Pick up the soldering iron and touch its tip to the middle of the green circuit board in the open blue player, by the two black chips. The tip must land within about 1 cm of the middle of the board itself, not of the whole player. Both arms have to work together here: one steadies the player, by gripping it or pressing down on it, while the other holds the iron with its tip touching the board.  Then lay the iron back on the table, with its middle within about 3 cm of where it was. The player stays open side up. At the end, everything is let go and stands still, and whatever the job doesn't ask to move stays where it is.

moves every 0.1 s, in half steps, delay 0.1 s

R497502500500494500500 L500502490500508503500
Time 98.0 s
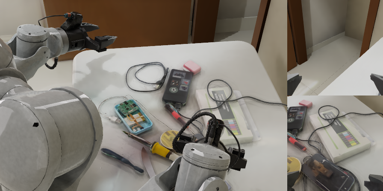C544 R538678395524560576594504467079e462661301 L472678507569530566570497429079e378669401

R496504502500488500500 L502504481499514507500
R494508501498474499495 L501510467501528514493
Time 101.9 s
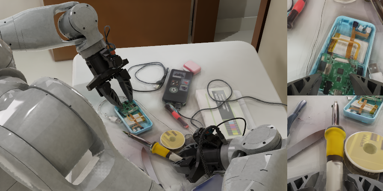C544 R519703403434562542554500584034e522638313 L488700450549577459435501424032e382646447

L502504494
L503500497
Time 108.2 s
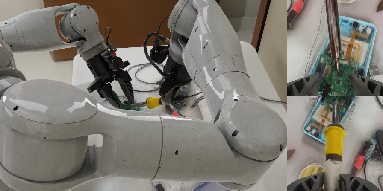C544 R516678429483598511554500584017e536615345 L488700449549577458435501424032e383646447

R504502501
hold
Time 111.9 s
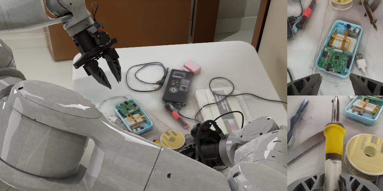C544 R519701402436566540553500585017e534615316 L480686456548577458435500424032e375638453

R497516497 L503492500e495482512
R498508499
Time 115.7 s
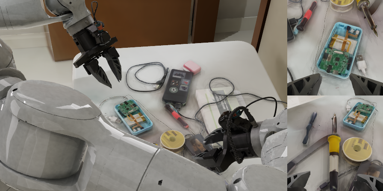C544 R531682395436566539552501585055e533608309 L480685456549577458435500424032e375636454

hold
hold
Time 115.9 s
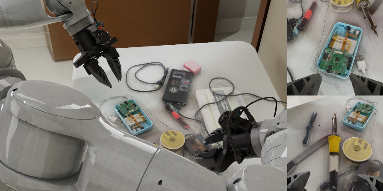C544 R531682395436566539552501585055e533608309 L480685456549577458435500424032e375636454

hold
hold
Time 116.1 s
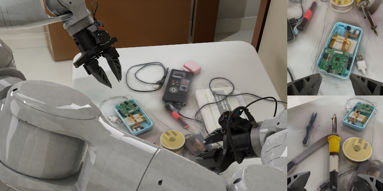C544 R531682395436566539552501585055e533608309 L480685456549577458435500424032e375636454

done
